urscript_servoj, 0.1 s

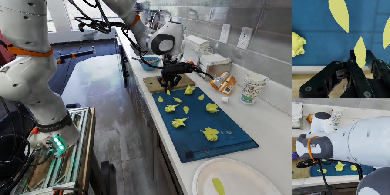R joints -4 18 17 -122 -6 138 -73, 552 125 31, -3 2 -100, -100 3 3, 24. Camera 289 -535 451, 17 82 -55, 97 -22 -4
servoj([-0.0693, 0.3086, 0.2883, -2.1311, -0.1016, 2.4089, -1.2683])
rq_move(185)

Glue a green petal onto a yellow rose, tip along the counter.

servoj([-0.0430, 0.3450, 0.2757, -2.1038, -0.1439, 2.4350, -1.2325])
rq_move(254)
